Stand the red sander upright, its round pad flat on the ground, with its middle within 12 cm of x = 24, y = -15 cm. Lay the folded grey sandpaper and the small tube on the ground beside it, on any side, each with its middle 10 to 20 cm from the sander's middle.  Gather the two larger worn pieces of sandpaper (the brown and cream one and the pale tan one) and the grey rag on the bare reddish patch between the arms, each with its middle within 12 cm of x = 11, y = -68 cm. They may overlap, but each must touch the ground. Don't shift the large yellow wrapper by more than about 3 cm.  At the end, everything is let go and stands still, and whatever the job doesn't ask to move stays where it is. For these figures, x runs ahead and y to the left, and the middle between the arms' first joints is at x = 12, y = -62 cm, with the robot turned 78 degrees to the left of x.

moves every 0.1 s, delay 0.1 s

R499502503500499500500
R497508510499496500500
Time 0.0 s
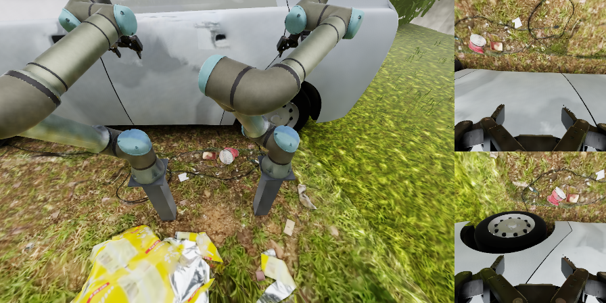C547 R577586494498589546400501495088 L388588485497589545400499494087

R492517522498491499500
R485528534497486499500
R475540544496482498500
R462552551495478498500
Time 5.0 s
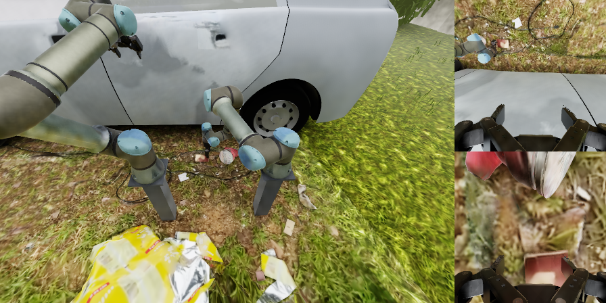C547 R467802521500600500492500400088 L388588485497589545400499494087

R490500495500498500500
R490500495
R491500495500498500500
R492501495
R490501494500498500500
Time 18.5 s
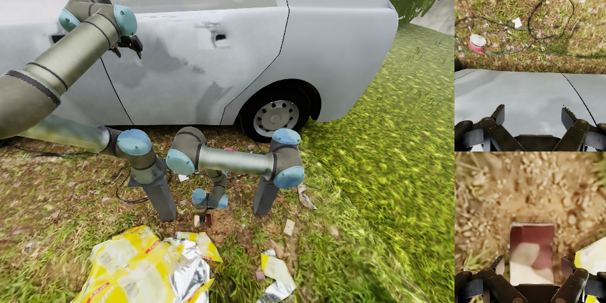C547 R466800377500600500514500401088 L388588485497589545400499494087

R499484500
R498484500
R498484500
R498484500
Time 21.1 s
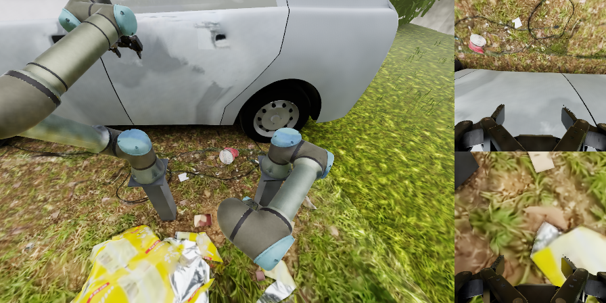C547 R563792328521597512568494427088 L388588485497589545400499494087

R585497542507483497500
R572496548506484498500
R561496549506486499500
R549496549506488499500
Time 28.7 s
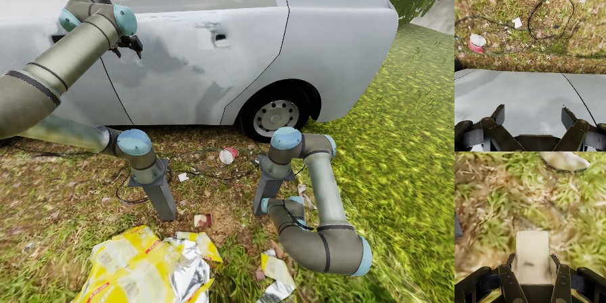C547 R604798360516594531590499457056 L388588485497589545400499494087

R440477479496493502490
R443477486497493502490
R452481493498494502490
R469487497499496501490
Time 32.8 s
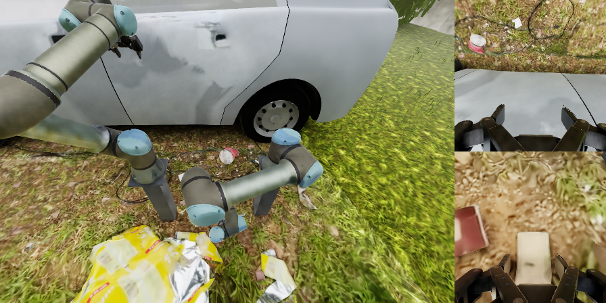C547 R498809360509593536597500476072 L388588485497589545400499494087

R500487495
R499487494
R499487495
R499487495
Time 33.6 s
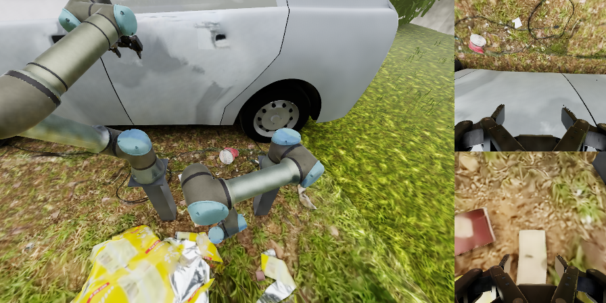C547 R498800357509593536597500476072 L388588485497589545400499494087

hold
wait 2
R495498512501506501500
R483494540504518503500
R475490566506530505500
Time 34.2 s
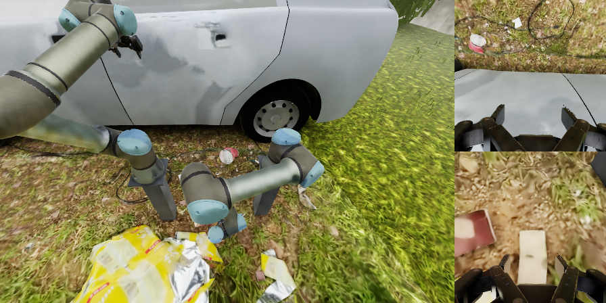C547 R497799359510593537596501472072 L388588485497589545400499494087

R478490563506528505500
R490494535503516503500
R497498510501504501500
hold
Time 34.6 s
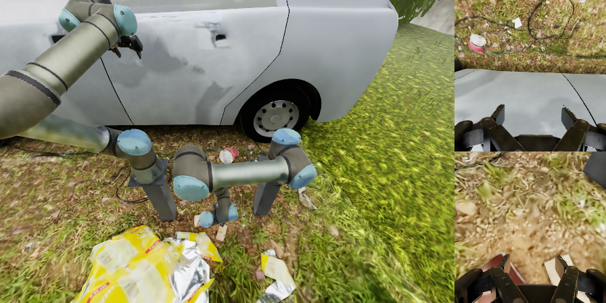C547 R491797377516591538584507447072 L388588485497589545400499494087

hold
hold
R496501503500502500500
R487503512501506501500
R474506526502512501500
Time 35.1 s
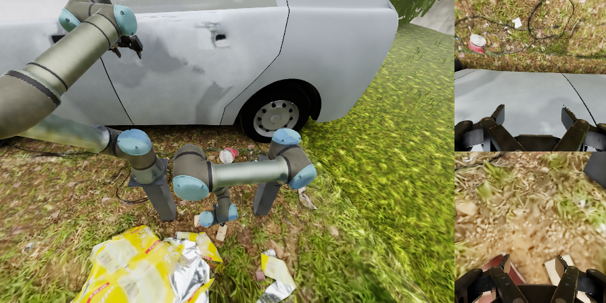C547 R490797377517591538584507446072 L388588485497589545400499494087

R461508543503518502500
R453510561504523502500
R448510580505528503500
R449510599506532502500
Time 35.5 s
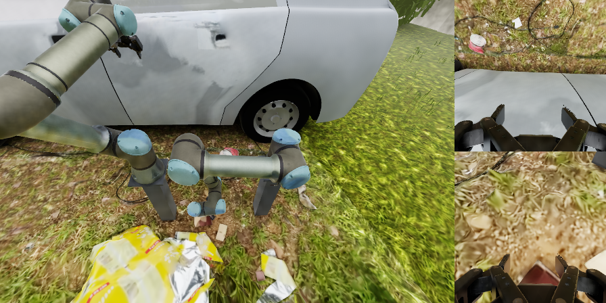C547 R476800394523590537569512428072 L388588485497589545400499494087

R456508617506535502500
R467505632507537501500
R482501645507538501500
R499497653507539500500
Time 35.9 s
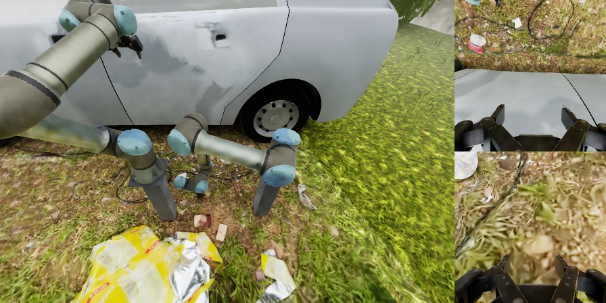C547 R461802437536588531531520407072 L388588485497589545400499494087

R518493655507538500500
R518494598505524500500
R529493593505522499500
R540490598505524499500
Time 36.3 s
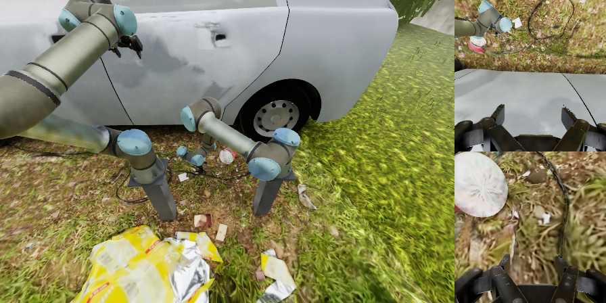C547 R465800483546586521493527404072 L388588485497589545400499494087

R560485629506531498500
R564485607505527498500
R561487586504522498500
R550490562503517499500
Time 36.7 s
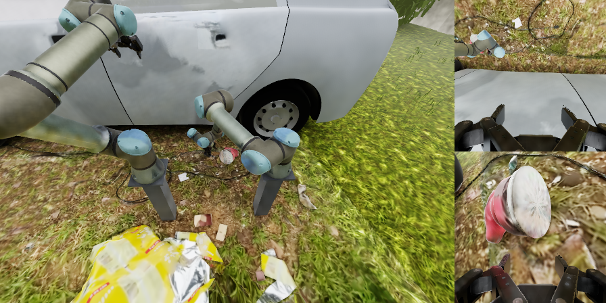C547 R482795519553584511465533412072 L388588485497589545400499494087

R533494537502510499500
R515498515501505499500
R505500503
hold
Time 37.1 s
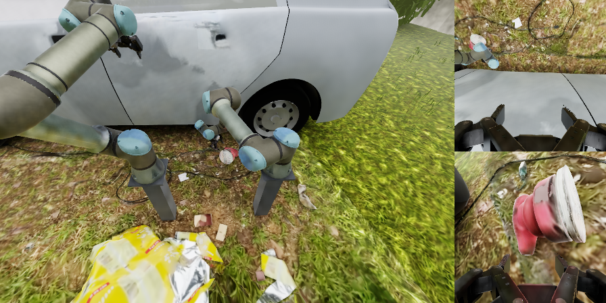C547 R496792536555583505452536420072 L388588485497589545400499494087

hold
hold
hold
R505502501499500500484
R508503502499500500484
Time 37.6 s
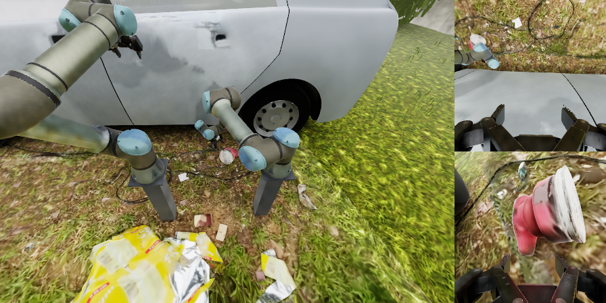C547 R496792536555583505452536420072 L388588485497589545400499494087

R509503502500500500484
R507503501
R507503501
R507504501
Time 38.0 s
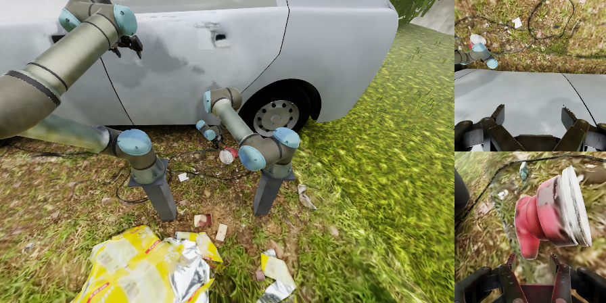C547 R499793537555583505452537420056 L388588485497589545400499494087

R506504501
R505504500
R504504500
R504504500
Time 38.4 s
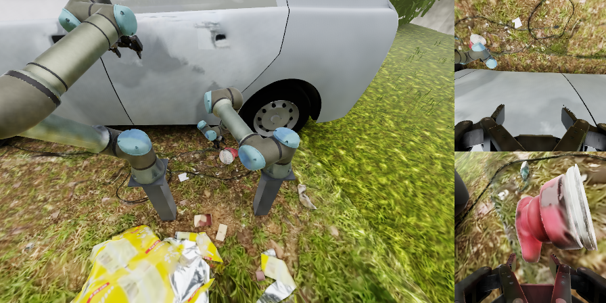C547 R501795537555583505452536420056 L388588485497589545400499494087

R504504500
R503503501
R502503501
R502502501
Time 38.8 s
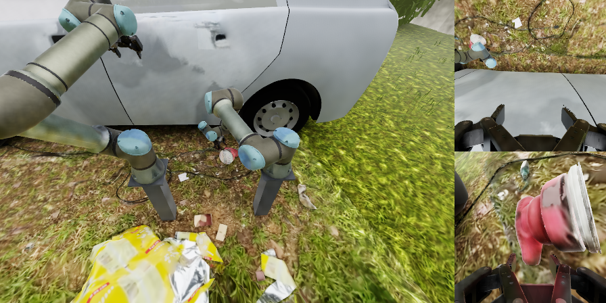C547 R502796537555583505452536420056 L388588485497589545400499494087

R502502501
R502502501
R502503500
R501503500
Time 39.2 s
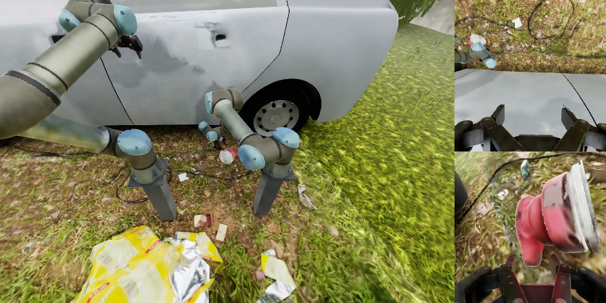C547 R503797537555583505452536420056 L388588485497589545400499494087

R501503500
R501502501
R501502501
R501502501
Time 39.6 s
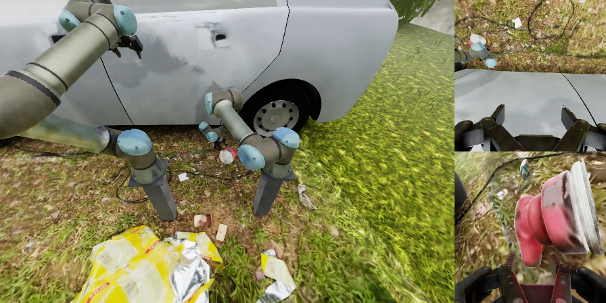C547 R503797537555583505452536420056 L388588485497589545400499494087

R502503501
R502503501
R501502501
hold
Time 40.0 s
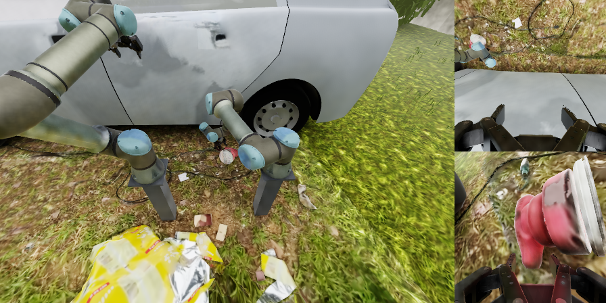C547 R504798537555583505452536420056 L388588485497589545400499494087

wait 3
R503504500
R506508501
R509511501
R509511501
R507510501
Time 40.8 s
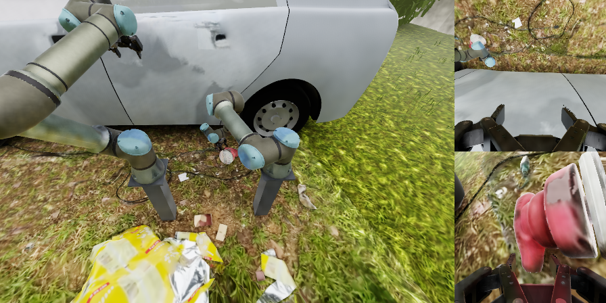C547 R506801538555583505452536420056 L388588485497589545400499494087

R505508501
R503503501500501500460
R502500500500501500460
R500498500500500500460
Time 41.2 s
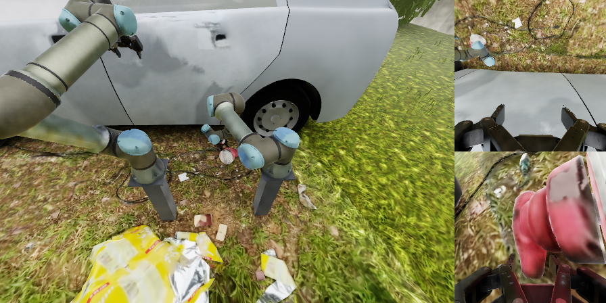C547 R508804538555583504452536420050 L388588485497589545400499494087

R499497500500500500460
R499497500500500500460
R499496501500500500460
R494497500503494499490
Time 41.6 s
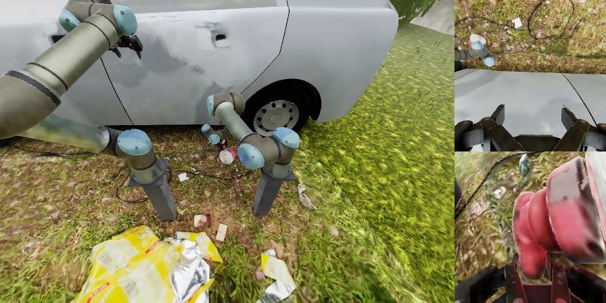C547 R508803538555583504451536420044 L388588485497589545400499494087

R489497498505488497490
R484498498506483497490
R484500496504483498490
R484501495502482500490
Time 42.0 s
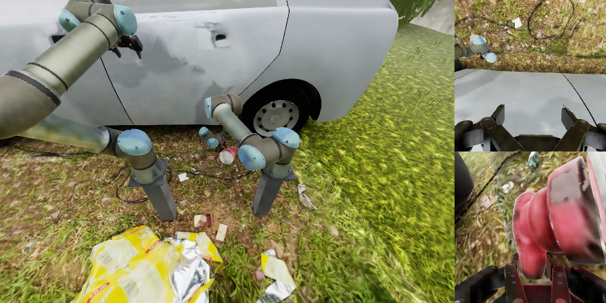C547 R504803537556581517465542416044 L388588485497589545400499494087

R484501493501482500490
R485501492500481500490
R485501491500481500490
R486501490499481500490
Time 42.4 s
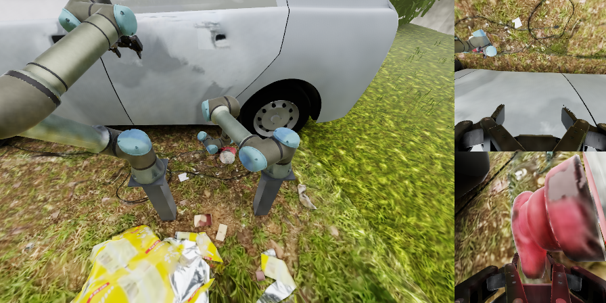C547 R499802536551580531485544411044 L388588485497589545400499494087

R486502489499481500490
R487502488499481500490
R487501488500481500490
R488501487500482500490
